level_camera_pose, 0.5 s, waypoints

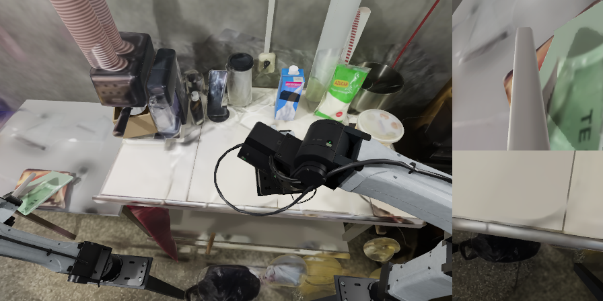R 97 484 260, -3 91 41, 100 1 7, 63. L -741 684 297, -23 43 87, 63 75 -21, 7. Camera 868, -3 81 58, 100 4 0
R524621315497591541600501507063 L315671324477543587563575479007

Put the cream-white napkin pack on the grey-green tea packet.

R524621315496591542600501507062 L311690331490518598521597485002
